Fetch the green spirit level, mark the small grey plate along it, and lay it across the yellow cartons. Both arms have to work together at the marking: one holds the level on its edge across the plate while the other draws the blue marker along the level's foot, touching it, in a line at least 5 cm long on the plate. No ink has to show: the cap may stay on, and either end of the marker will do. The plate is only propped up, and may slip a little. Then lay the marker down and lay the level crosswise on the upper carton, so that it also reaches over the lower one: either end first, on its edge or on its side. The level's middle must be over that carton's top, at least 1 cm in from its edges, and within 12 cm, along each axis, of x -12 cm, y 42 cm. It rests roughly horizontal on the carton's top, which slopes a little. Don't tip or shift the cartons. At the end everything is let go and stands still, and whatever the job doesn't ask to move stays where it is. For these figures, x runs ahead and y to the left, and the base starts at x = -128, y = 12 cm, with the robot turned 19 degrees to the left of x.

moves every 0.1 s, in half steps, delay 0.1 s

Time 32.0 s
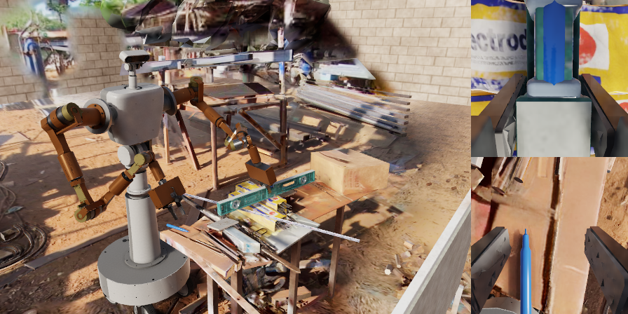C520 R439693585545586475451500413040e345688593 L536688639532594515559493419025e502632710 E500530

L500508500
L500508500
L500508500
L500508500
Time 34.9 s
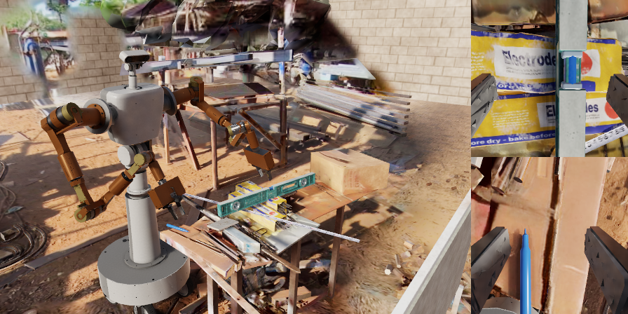C520 R439693585545586475451500413040e345688593 L534671646533593515558492419059e508629714 E500530

L494484529
L498490518
L500494510
hold
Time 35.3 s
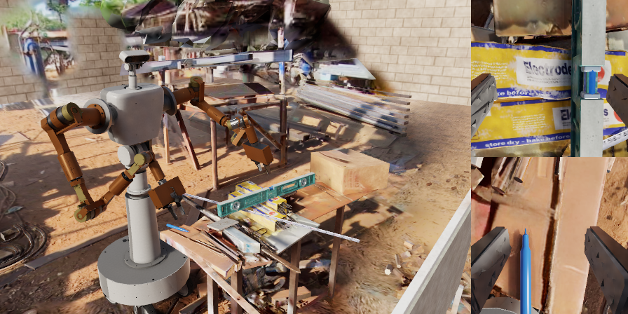C520 R439693585545586475451500413040e345688593 L533668652533593515558492419059e511631719 E500530

hold
hold
hold
hold
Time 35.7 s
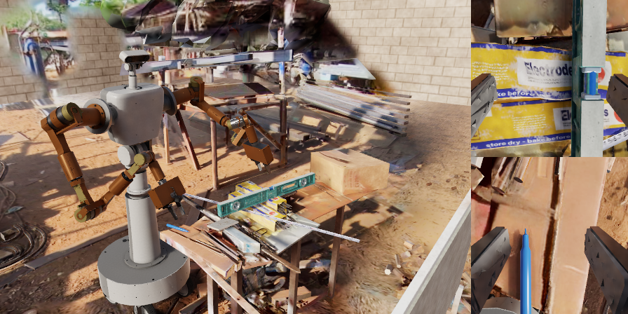C520 R439693585545586475451500413040e345688593 L533668652533593515558492419059e511631719 E500530

hold
hold
hold
hold
